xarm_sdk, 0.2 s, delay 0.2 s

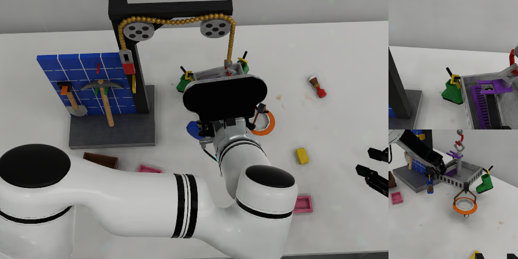R 308 -238 142, 56 59 -59, 73 -69 0, 30. L 410 -11 135, 66 2 -75, 8 -100 4, 10. Camera 102 53 794, 39 -2 -92, -6 -100 0
right.set_servo_cartesian([307.7, -238.3, 142.4, 179.8, -53.9, 46.8])
right.set_gripper_position(407)
left.set_servo_cartesian([410.0, -11.0, 135.3, 177.0, -41.4, 6.6])
left.set_gripper_position(142)

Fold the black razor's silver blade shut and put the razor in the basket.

right.set_servo_cartesian([307.7, -238.4, 142.4, 179.7, -53.8, 46.8])
right.set_gripper_position(411)
left.set_servo_cartesian([424.7, -6.9, 136.8, 177.6, -42.0, 6.8])
left.set_gripper_position(0)
